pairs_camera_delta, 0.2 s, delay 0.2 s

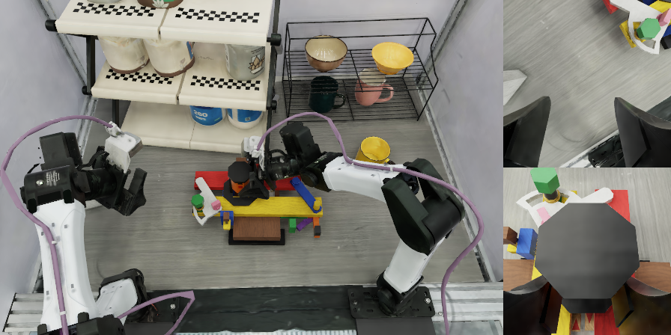R -23 42 952, -92 20 32, 0 -85 53, 46. L -272 51 829, 37 -9 92, 84 46 -29, 70. Camera 953, -1 -53 -85

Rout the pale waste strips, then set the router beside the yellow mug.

R: position x=+25 y=-1 z=+9 rotation rx=+0.0 ry=+1.5 rz=-0.2 grip=-45 | L: position x=+0 y=+0 z=+0 grip=+1
